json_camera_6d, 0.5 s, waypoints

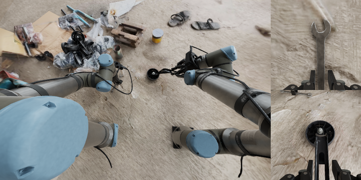R 269 -132 721, -60 12 79, 21 -93 30, 37. L -155 -56 818, 3 32 95, 90 41 -16, 25. Camera 770, -3 -31 -95
{"right": {"position": [0.269, -0.132, 0.721], "rotation": [-0.769, -0.345, -0.538, 0.208, -0.931, 0.299], "gripper": 0.037}, "left": {"position": [-0.155, -0.056, 0.818], "rotation": [0.441, -0.855, 0.274, 0.897, 0.411, -0.162], "gripper": 0.025}}

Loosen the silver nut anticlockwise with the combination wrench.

{"right": {"position": [0.269, -0.132, 0.721], "rotation": [-0.769, -0.345, -0.538, 0.209, -0.931, 0.298], "gripper": 0.000}, "left": {"position": [-0.155, -0.057, 0.817], "rotation": [0.441, -0.854, 0.275, 0.897, 0.410, -0.163], "gripper": 0.000}}
